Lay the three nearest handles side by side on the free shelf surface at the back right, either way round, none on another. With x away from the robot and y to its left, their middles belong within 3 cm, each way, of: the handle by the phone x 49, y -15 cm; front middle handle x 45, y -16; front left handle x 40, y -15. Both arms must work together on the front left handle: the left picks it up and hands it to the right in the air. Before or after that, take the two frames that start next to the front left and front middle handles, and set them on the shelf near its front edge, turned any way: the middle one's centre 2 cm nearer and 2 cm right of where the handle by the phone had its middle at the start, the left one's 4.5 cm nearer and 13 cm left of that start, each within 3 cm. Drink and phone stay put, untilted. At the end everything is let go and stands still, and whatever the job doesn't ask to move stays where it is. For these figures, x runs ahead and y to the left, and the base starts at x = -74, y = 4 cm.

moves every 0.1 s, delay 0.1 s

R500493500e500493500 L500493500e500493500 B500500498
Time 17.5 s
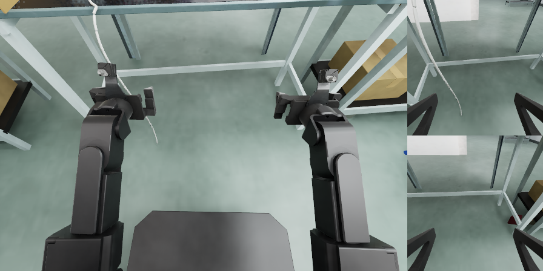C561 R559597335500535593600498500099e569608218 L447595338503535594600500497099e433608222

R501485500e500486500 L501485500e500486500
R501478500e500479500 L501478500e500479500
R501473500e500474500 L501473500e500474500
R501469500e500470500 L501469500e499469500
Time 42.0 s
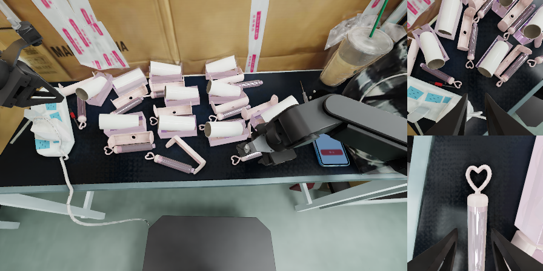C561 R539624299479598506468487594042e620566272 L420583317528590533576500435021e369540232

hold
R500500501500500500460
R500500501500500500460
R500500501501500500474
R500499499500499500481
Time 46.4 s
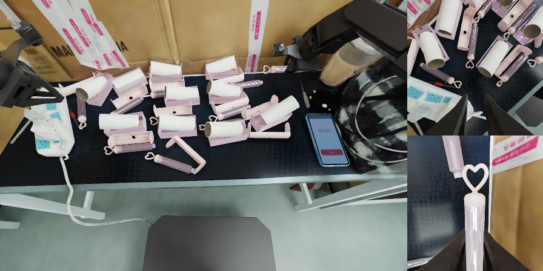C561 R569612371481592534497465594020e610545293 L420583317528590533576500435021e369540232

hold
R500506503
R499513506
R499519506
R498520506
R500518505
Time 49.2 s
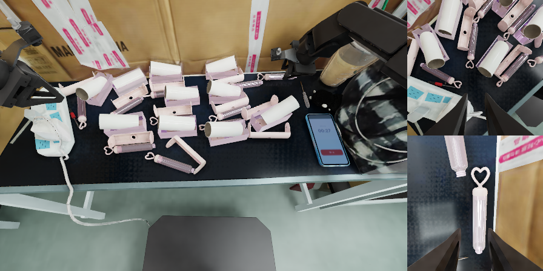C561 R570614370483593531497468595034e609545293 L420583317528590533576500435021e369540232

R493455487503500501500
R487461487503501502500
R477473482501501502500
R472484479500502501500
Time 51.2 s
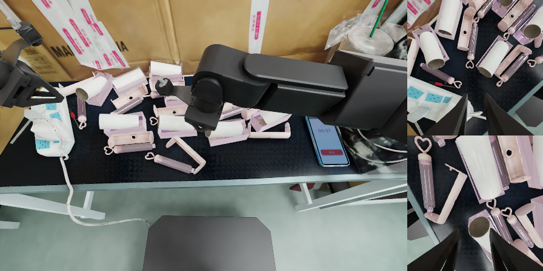C561 R497600308487599509529495596038e583555303 L420583317528590533576500435021e368540232

R460494468498501500500
R464496470497501501500e456491508
R476502480e468489506
R483504489501500500500
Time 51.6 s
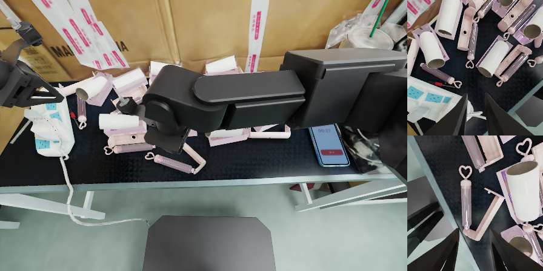C561 R482600295487599504532501595038e565553307 L420583317528590533576500435021e368540232

R492509495
R495513499e491491503
R499511501e494489503
R501502503
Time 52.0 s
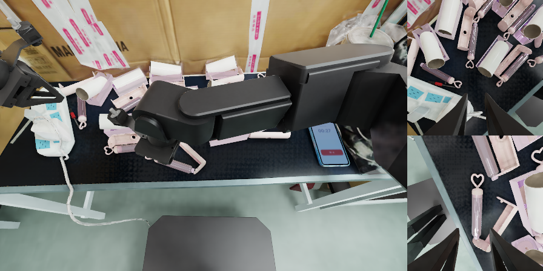C561 R479605291487599502531502595038e560552308 L420583317528590533576500435021e368540232

R497494506
R497495505
R498495505
R498495505
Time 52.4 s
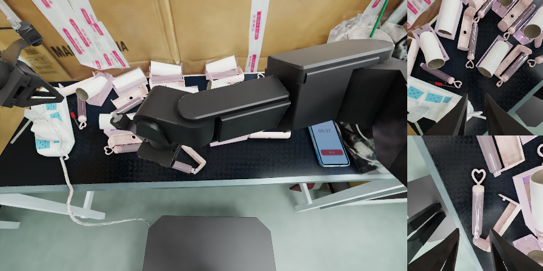C561 R479605291488599502531501595038e559551308 L420583317528590533576500435021e368540232

R498496504
R498498502
R499498501
R500498501
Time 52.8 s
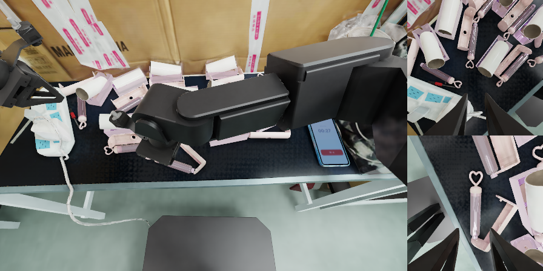C561 R479605292488599504532500595038e559550309 L420583317528590533576500435021e368540232

R500498501
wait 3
R500507500
R499515500
R501528500e495501500
R502538497498501498500e493503499
R505536497499500496500
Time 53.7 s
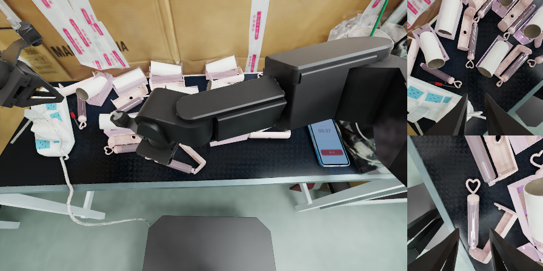C561 R477610293485599505532500595038e558551308 L420583317528590533576500435021e368540232

R502530497
R502527494
R503525493
R502519496e496504498
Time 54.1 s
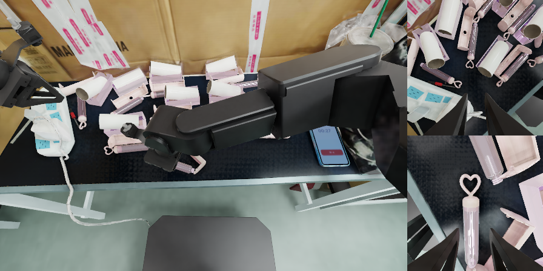C561 R478620294486599505533500594038e557553307 L420583317528590533576500435021e368540232

R502517497e496502499
R503511496
R502506496
R501504496
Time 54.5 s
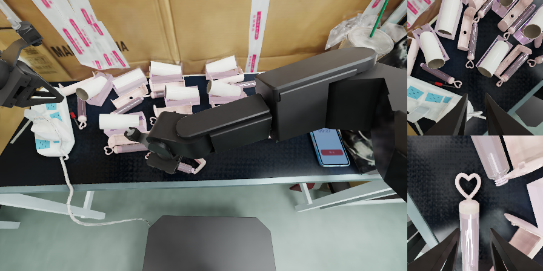C561 R478624294486599506533499594038e556554307 L420583317528590533576500435021e368540232

R501504496
R501504496
R501503496
R501502497
R500501497
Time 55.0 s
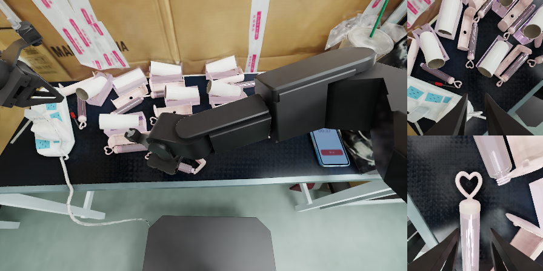C561 R478624293487599505533499594038e556555307 L420583317528590533576500435021e368540232

R500501498
hold
hold
hold
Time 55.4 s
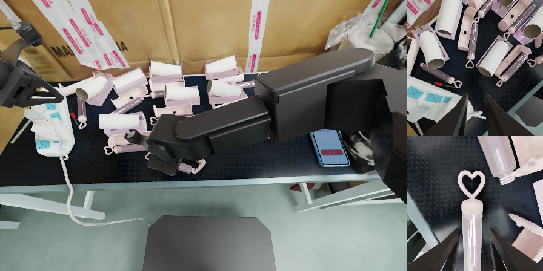C561 R478625293487599505533500595038e556555307 L420583317528590533576500435021e368540232

hold
R500499500500500500462
R500500500500500500462
R500500500500500500477
R500499500500500500481
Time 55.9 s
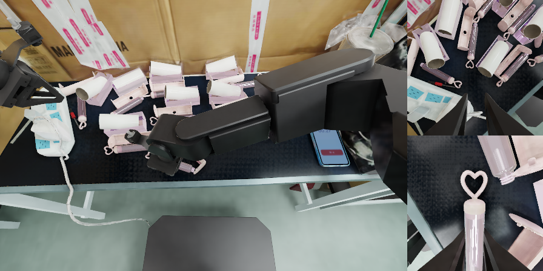C561 R478625293487599505533500595020e556555307 L420583317528590533576500435021e368540232

R500500500500500500481
R500499500500500500481
R501491500
R500483500
R499469501
R497456503
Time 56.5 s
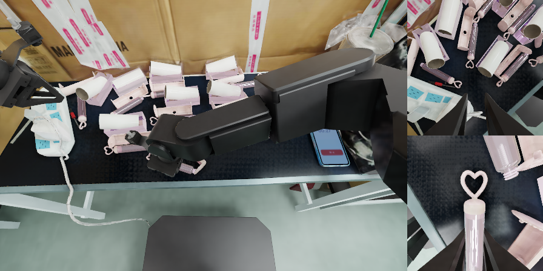C561 R479623292489599503533501594020e556554307 L420583317528590533576500435021e368540232

R496446505502499503490
R498444503501498503490
R504452507502498503490e508456510
R510461512502498502490e513455509
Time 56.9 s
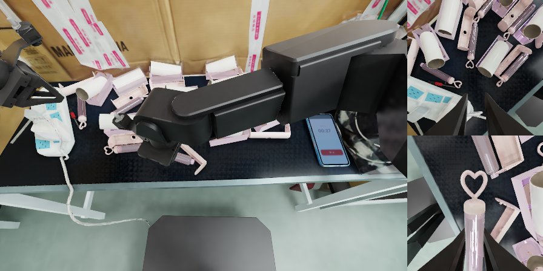C561 R478606292488599502532502595020e558544310 L420583317528590533576500435021e368540232

R525474524505496500490
R532486526503496501490
R542492533502497500490
R546493538503495500490e551472495
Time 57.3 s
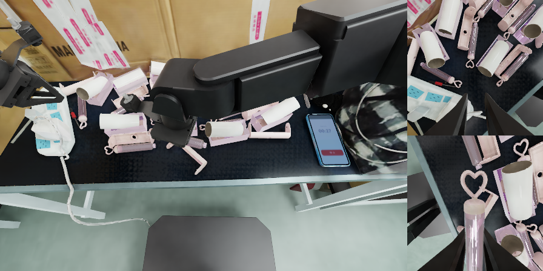C561 R488599299488599503525500597020e567532312 L420583317528590533576500435021e368540232

R550493544504496500490e552470492
R553496547504497499490
R552497546503497499490
R552497546504497499490
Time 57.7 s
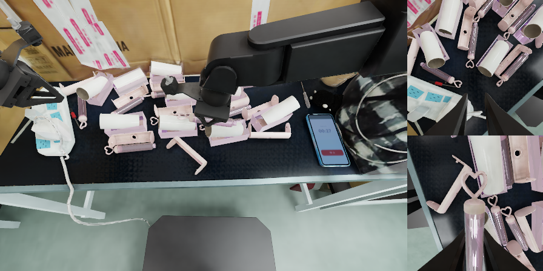C561 R506598311486599502513500599020e586524308 L420583317528590533576500435021e368540232

R551495548505497499490
R553496547505498499490
R553495548505498499490e530492485
R554495547504497499490e526495486
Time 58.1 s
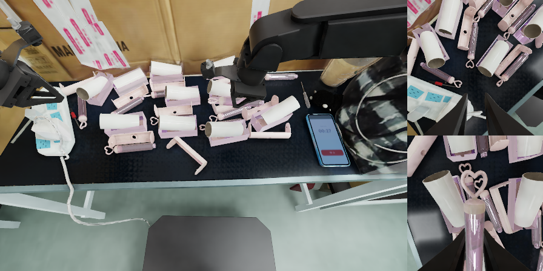C561 R525599326486599504502497600020e599520303 L420583317528590533576500435021e368540232

R551494548504498501490
R552494548504499500490
R553493548504498499490
R554491550505498499490
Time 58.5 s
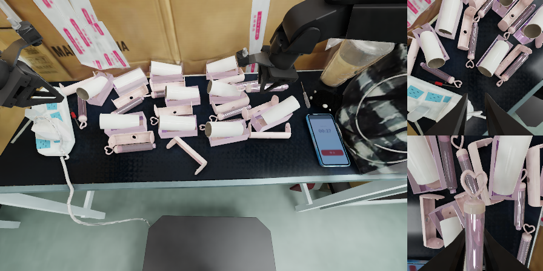C561 R544600340485599504491495599020e606519299 L420583317528590533576500435021e368540232

R552492547505499499490
R549492544505500500490e503504499
R538500538504500501490e498509501
R527510531502501502490
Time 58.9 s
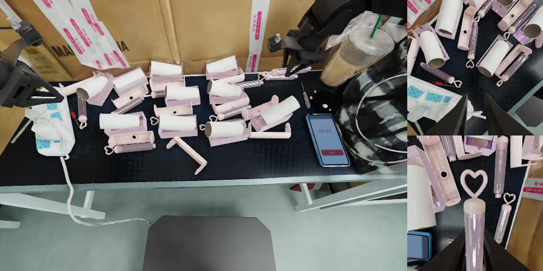C561 R563599356485599508483490598020e606519299 L420583317528590533576500435021e369540232

R516526519
R506529514501501501490
R501524509
R501518505
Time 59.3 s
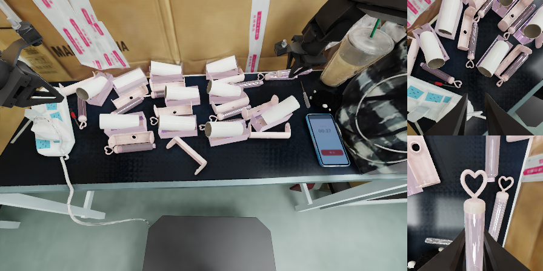C561 R569610362484598508483489598020e602524301 L420583317528590533576500435021e369540232

R501507505
R500500504
R500497503
R501497503
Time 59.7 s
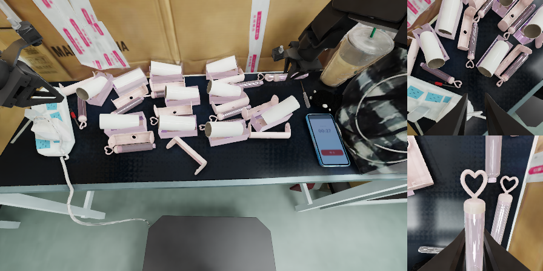C561 R569613363484598508484489598020e600527302 L420583317528590533576500435021e369540232

R500497502
R500497502
R500497502
R500497502
R500498501
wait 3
R500506501
R501513502
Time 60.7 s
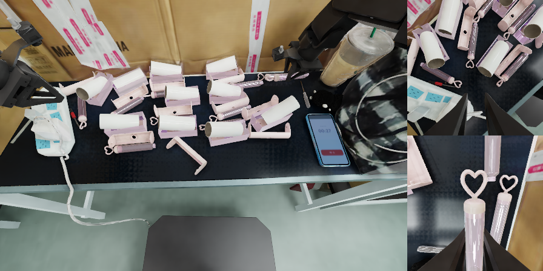C561 R569613363484598509484488598020e600527302 L420583317528590533576500435021e369540232

R500518502
R500522499
R501520499
R502517500
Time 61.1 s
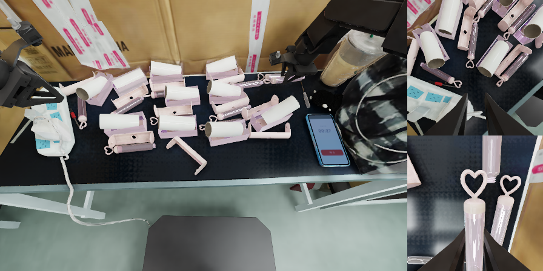C561 R569619365483598510483488598020e597530303 L420583317528590533576500435021e369540232

R502515501
R502516500
R502511499
R502506498
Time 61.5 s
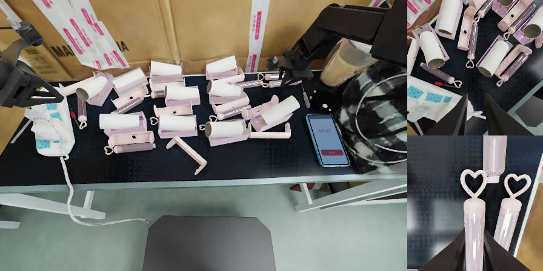C561 R569624366483598510484488598020e594532305 L420583317528590533576500435021e368540232

R502502499
R502502499
R502502499
R502502499
R501502499
hold
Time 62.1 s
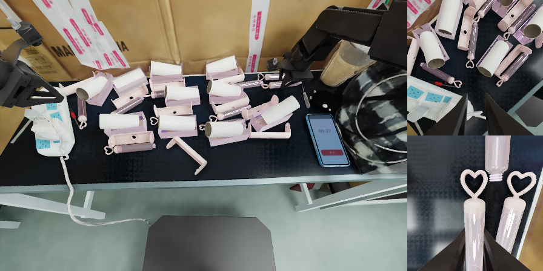C561 R569624365484598509484488598020e594533305 L420583317528590533576500435021e369540232

hold
hold
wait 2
R500499500500499499518
R500499500500500499518
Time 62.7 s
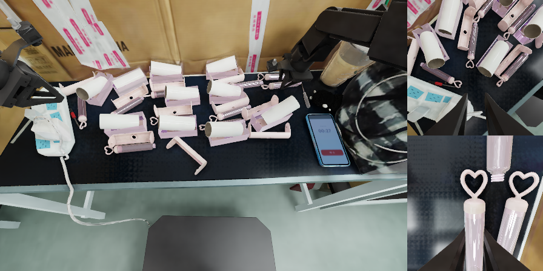C561 R569625365484598509484488598020e594533305 L420583317528590533576500435021e368540232

R500499499500500500516
R500500497
R501500498
R502500498
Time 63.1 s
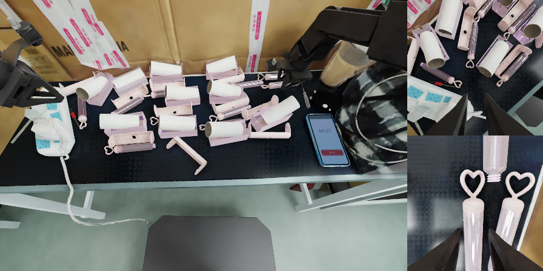C561 R569624366485598510484487598035e594533305 L420583317528590533576500435021e368540232

R501500498
R502495499
R501489499
R501482501
R500477502
R499464505
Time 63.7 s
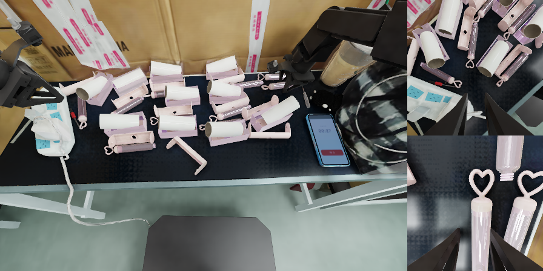C561 R570624363486599506484491598036e596532304 L420583317528590533576500435021e369540232

R497454505503500501500
R496448504503499502500
R496447502503499502500
R492456497503498500500
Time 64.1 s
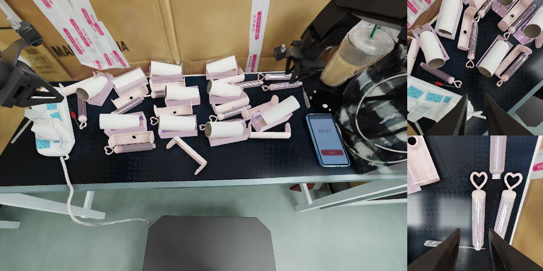C561 R570610361486599506484492598036e601525302 L420583317528590533576500435021e369540232

R487464492504496500500
R476477482503494500500
R471484477503492498500
R463489469502489497500
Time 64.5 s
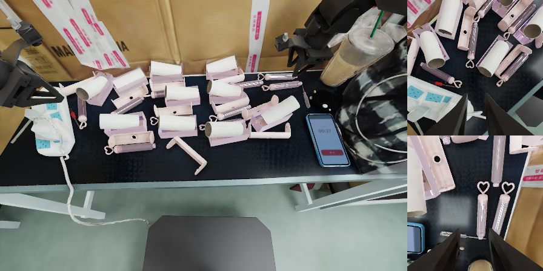C561 R566600356488599507480491598036e607520298 L420583317528590533576500435021e369540232

R457492463502488497500
R456494458502488496500e499500500
R456494456502488496500e496502503
R454495457501487497495
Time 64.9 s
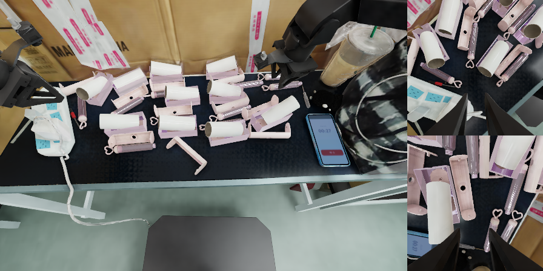C561 R551599342494600508468491594036e607519298 L420583317528590533576500435021e369540232

R452497455500486497495
R450498455501486496500
R452497454501487496500
R454497454501487496500
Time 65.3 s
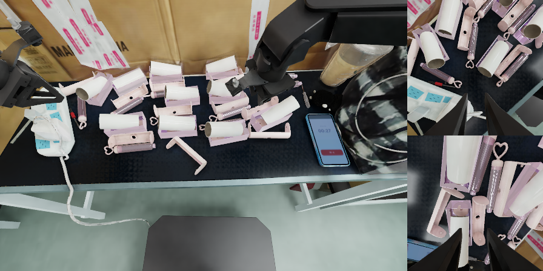C561 R534599326500600508454492589031e600520302 L420583317528590533576500435021e368540232

R455497455501487496500
R454498454501487496500
R455498454501487496500
R456499453500487496495
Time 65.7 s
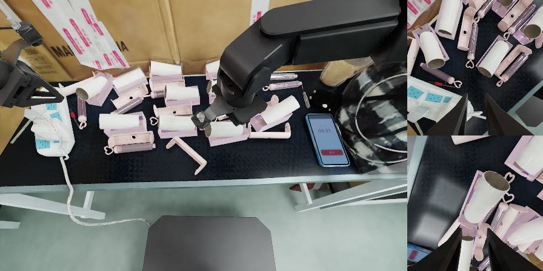C561 R518598309506599510441495581031e585520308 L420583317528590533576500435021e368540232

R457499455500488496495e435485512
R462499461500489496500e436479508
R469495470503489495500
R476498481503494498500
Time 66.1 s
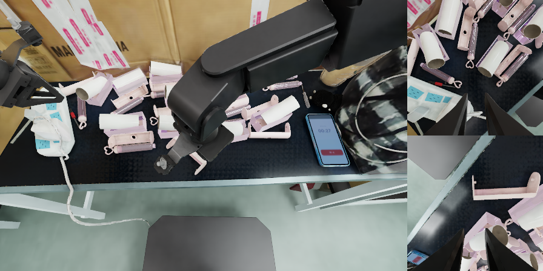C561 R502600292511599510430500571026e563519313 L420583317528590533576500435021e368540232

R484504485502495499500e465488498
R491511491e474490498
R496512499503497498500
R497505503
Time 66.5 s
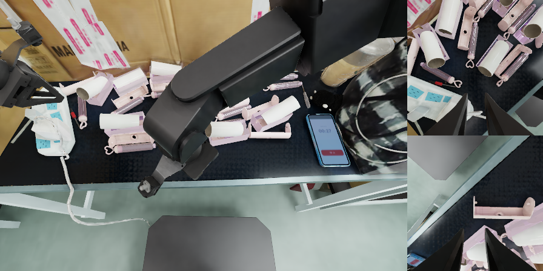C561 R496603286512599511426502567026e551517313 L420583317528590533576500435021e368540232

R498501504
R497499503
R497498503
R497498503
R497499503
R497498503
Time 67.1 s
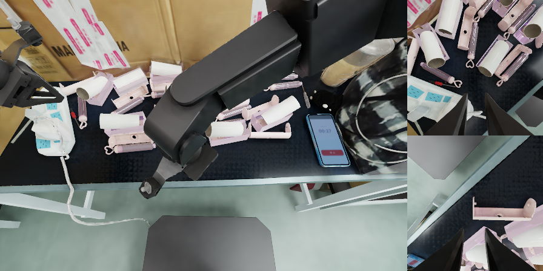C561 R496604286512598512426501567026e550517313 L420583317528590533576500435021e368540232

R498498502
R498498501
R499498501
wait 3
R500507498
R500514497
R502523495498499499500
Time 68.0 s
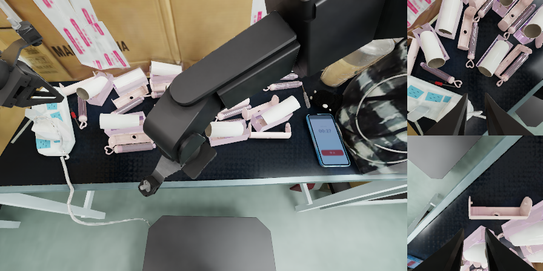C561 R495605287511598514426499567026e549518313 L420583317528590533576500435021e368540232

R504528495
R505526498
R505524499e506528499
R504520500e508527499
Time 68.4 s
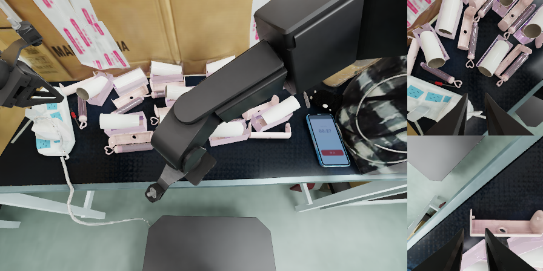C561 R496615286512598514425500566026e548526313 L420583317528590533576500435021e368540232

R504518499
R504512505
R504511506
R505507503e509512499
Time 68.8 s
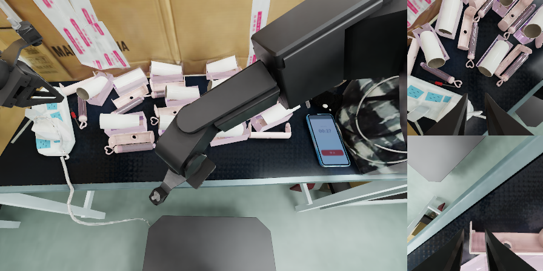C561 R496621287511599513425500566026e549533312 L420583317528590533576500435021e368540232

R506505500e509511499
R503502499
R501499502
R502499502
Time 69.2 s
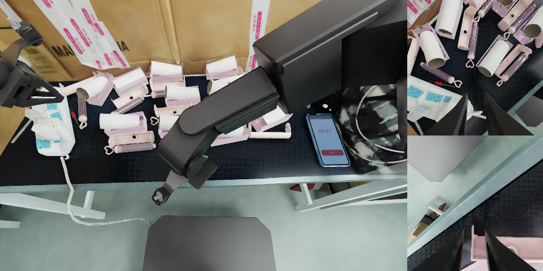C561 R497623286512599512425501566026e551536312 L420583317528590533576500435021e368540232

R502499502
R502500501
hold
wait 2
R500500500500500500474
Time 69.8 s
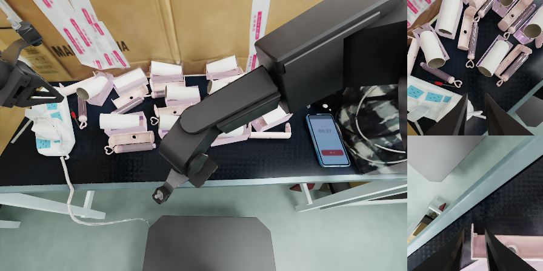C561 R497622287512599512425501567026e551536312 L420583317528590533576500435021e368540232

R500500500500500500474
R500500500500500500488
hold
hold
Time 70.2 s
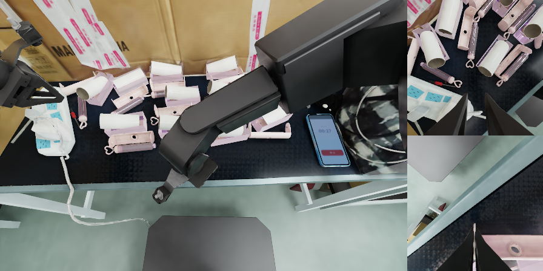C561 R497623287512599512425501567001e551536312 L420583317528590533576500435021e368540232

hold
R500496494
R500492488
R502489483499498501500
R504488479499496501500
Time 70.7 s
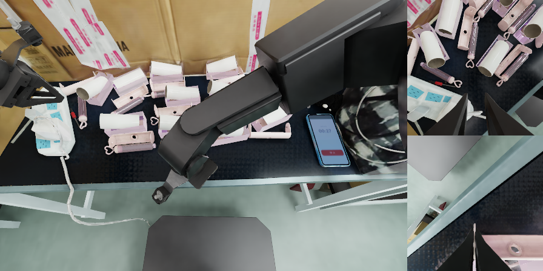C561 R497621286513598514426500567001e552536312 L420583317528590533576500435021e368540232

R514490487499492500500
R523492494499488500500
R536492503501485500500
R545491505501482499500
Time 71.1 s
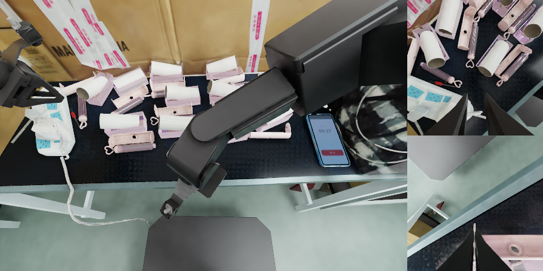C561 R503619282509599514418500557001e556534312 L420583317528590533576500435021e368540232

R550491503500481498500
R550491502500480499500e552494495
R553492504500480499500e562500490
R552494504498483501500
